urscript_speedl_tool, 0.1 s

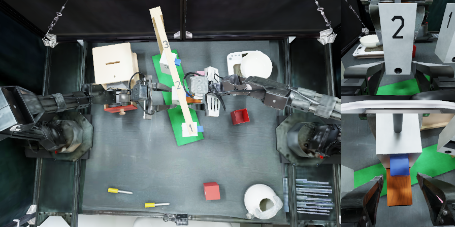R 31 690 137, -71 71 2, 2 0 100, 55. L -26 711 136, 99 16 -1, -1 0 -100, 42. Camera 851, -5 99 11, 100 5 0

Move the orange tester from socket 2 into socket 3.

speedl(in_tool([0.000, 0.000, 0.000, 0.02, -0.01, 0.01]), a=5) # right
rq_move(152) # right
speedl(in_tool([0.000, 0.000, 0.000, 0.00, 0.00, 0.00]), a=5) # left
rq_move(135) # left
